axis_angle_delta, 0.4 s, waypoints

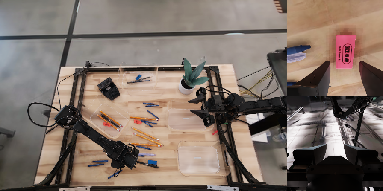R -13 -205 273, -7 96 29, -99 -9 6, 42. L -175 137 22, 16 -4 -99, 27 96 0, 32. Camera -307 7 1033, 42 1 -91, -1 -100 -2

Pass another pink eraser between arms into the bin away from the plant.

right position: 0.0 0.0 0.0; rotation: -0.52 -0.68 -0.52 0.1
left position: 0.0 0.0 -1.0; rotation: 0.73 -0.66 -0.16 0.2; gripper: 2.8
